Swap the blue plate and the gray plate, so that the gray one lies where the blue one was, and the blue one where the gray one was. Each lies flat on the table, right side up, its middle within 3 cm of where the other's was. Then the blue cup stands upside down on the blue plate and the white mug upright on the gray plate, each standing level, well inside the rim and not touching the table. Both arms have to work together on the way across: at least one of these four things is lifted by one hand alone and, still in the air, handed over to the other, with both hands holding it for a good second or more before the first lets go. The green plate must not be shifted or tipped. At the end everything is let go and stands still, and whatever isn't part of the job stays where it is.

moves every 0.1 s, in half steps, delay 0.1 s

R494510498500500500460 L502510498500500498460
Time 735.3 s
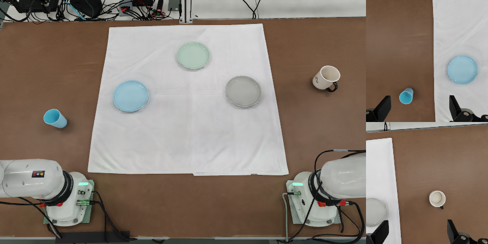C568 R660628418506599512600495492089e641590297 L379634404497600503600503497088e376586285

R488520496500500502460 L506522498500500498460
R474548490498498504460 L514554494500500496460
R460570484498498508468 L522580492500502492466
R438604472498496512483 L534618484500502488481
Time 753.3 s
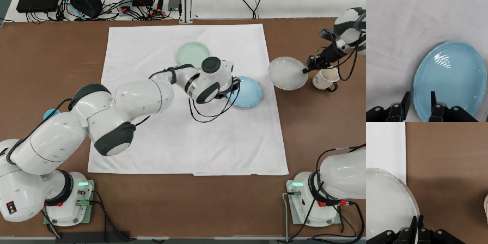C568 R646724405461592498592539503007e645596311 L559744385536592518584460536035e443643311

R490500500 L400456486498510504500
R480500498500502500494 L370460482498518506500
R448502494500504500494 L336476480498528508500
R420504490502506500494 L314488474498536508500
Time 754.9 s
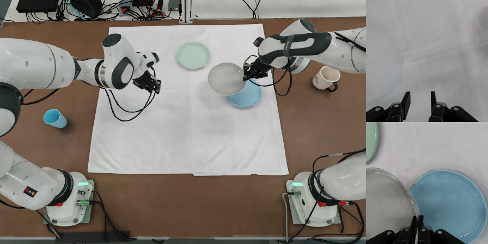C568 R570727396463593503592537488007e627595307 L463727380526597500592475471035e394593302

R330516482502516502494 L326480466500542502500
R330516488502516502494 L326480468500542502500
R330518494502514502494 L324480470500542502500
R328518496502514502494 L322480474502542504500
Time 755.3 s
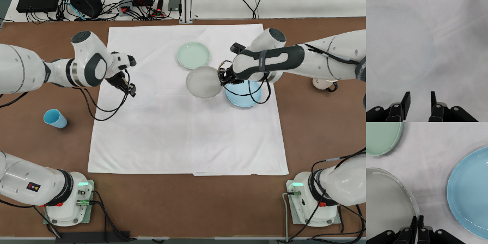C568 R543728390463593506591538482007e618598309 L436724376523597494585477452035e385588292

R328518498502514500494 L320480476504542506500
R326518500502514500494 L320480476504544506500
R326518504502514500494 L320480476504544506500
R324518506504514500494 L320480476502544504500
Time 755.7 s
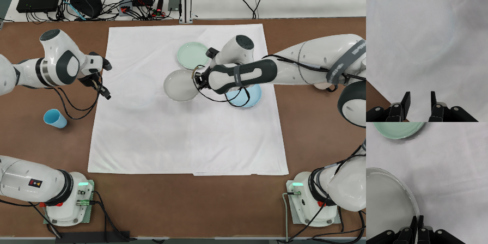C568 R516729386463593507590537476007e607604312 L408722372518598491573481435035e378586284

R324518508504514500494 L320480476502542504500
R324518506502514500494 L322478478504542506500
R322518506502514500494 L322478478504544506500
R320516508502514500494 L322478478504544506500
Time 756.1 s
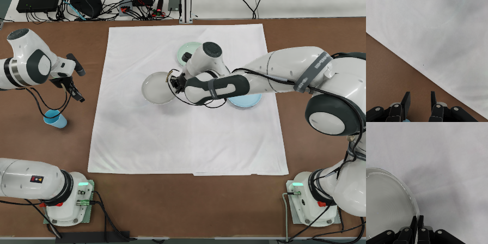C568 R489731382464593510588537470007e592614312 L380719368512599489559484421035e373585277

R328522510502512500494 L330484478504542504500
R336528512502510500494 L334488478504540504500
R366540518504510500494 L360506480502534504500
R390548522504508500494 L384520484502530504500
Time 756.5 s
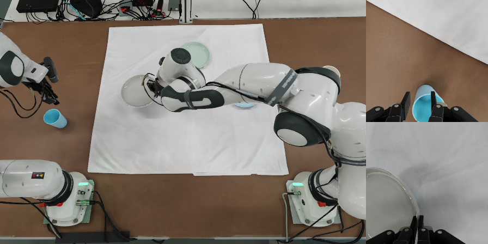C568 R464733378465593511586537465007e579627311 L354717364507599489543487410035e370585273

R426552526504506500494 L422532490500522504500
R454550528 L446546498502516504500
R476534530 L468548506500512504500
R490520528 L476548510500508502500
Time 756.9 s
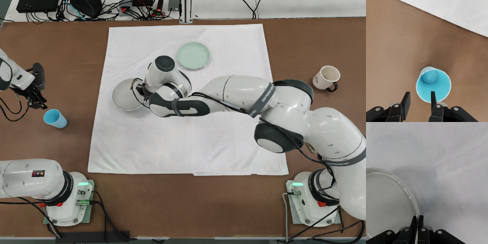C568 R452741378465593512585537463007e571641311 L343720361505599489534488407035e369585273

R496504524 L480536514500506502500
R500496520 L478526516
R502494518 L480518516
R504496518 L480514516
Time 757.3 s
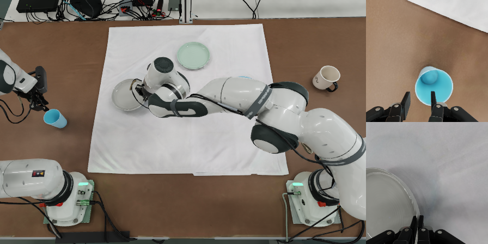C568 R451743379465593513585537463007e570645312 L343723360504599488533488406035e369585276

R504498518 L480514516
R504500516 L480514516
R502502510 L482512512
R500502504 L488510510
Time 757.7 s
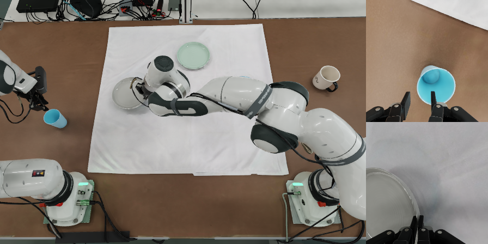C568 R452742381465593513585537462007e570645312 L342724361504599489532489406035e369585277

L494504510
L498500510
L502498508
L506496504
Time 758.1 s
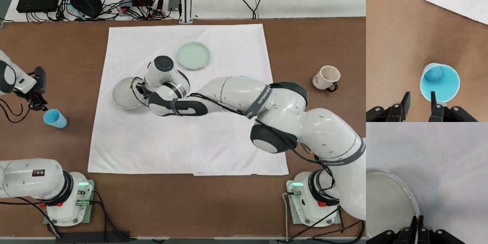C568 R452743381465593514585537462007e570645312 L340725362503599489531488406035e368586279

L508496500
L508496498
L506498496
L504498496
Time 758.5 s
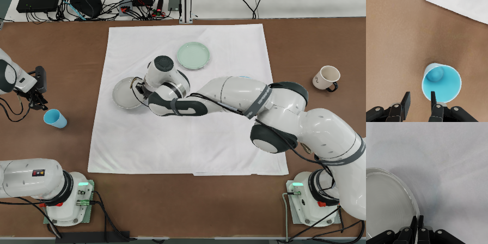C568 R452743381465593514585537462007e570645312 L340725363503599489531489406035e369586280

L504498496
L504498496
L504498496
L504498496
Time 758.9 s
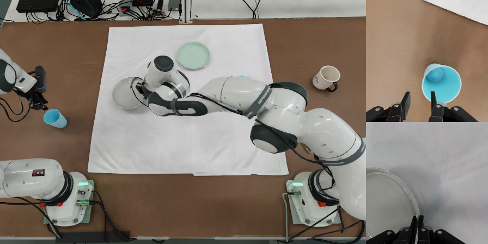C568 R452743381465593514585537462007e570645312 L340725363503599489532489406035e369586280

L502498496
R498504500 L504502496
R498508500 L504504496
R496518502502500500494 L506516496
R496524502 L508526496
R494532504504500502494 L508542496
R490534506 L506554498
